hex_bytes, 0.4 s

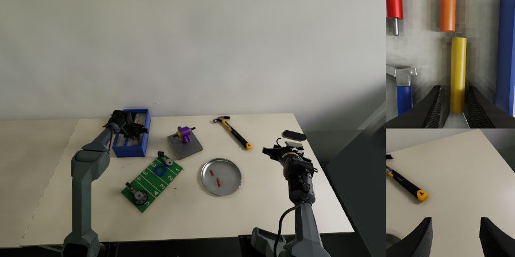R 349 630 414, 25 65 72, 94 1 -33, 47. L -312 819 626, 0 97 23, 100 0 2, 26. Camera 895, 0 77 64, 100 0 0

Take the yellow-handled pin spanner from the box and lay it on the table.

80080080080080080088A8037F77F080B804801C8A
